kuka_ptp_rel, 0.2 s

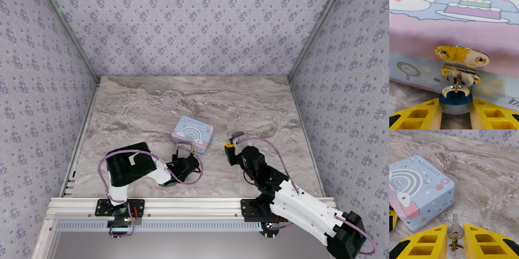R joints 43 36 17 -5 17 7, 230 -156 149, 83 38 -40, 42 -91 1, 13. L joints -65 109 32 35 -47 -34, 263 31 13, 88 -15 -46, -16 -99 1, 25. Camera -164 -8 945, 50 0 -86, 0 -100 0

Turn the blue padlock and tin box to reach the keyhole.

R: GRIP(0.0)
L: PTP_REL {A1 -0.41, A2 1.53, A3 4.39, A4 -7.60, A5 -2.32, A6 -5.34}
L: GRIP(14.2)
